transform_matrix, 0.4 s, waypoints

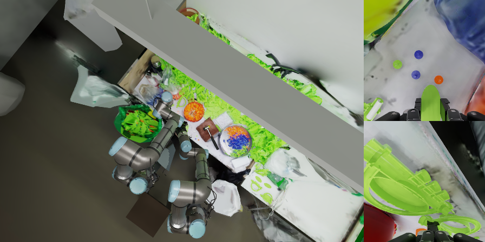R 554 305 22, 47 58 -67, -78 63 0, 0. L 614 439 15, -1 0 -100, 78 63 0, 29. Camera 454 199 1499, 7 5 -100, 57 -82 0
right matrix: -0.420 -0.779 0.465 0.554 -0.520 0.627 0.580 0.305 -0.744 0.001 -0.669 0.022; gripper: 0.000
left matrix: -0.630 0.777 -0.005 0.614 0.777 0.630 0.002 0.439 0.005 -0.003 -1.000 0.015; gripper: 0.029

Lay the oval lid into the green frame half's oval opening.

right matrix: -0.420 -0.779 0.466 0.554 -0.520 0.627 0.580 0.305 -0.744 0.001 -0.669 0.022
left matrix: -0.378 0.926 -0.004 0.580 0.926 0.378 0.003 0.407 0.004 -0.003 -1.000 0.048; gripper: 0.019
